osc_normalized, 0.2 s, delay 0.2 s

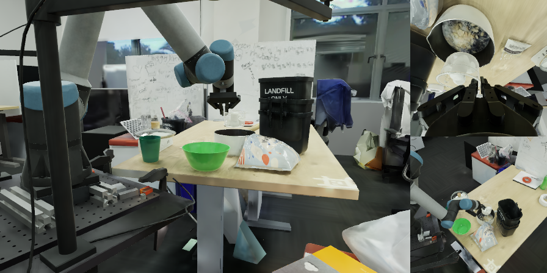R 613 0 163, 54 42 -73, -64 77 -3, 6. Camera -204 -704 278, 70 69 -20, 70 -71 0

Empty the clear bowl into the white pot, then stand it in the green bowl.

[0.001, 0.001, 0.003, -0.004, 0.004, 0.001, 0.99]
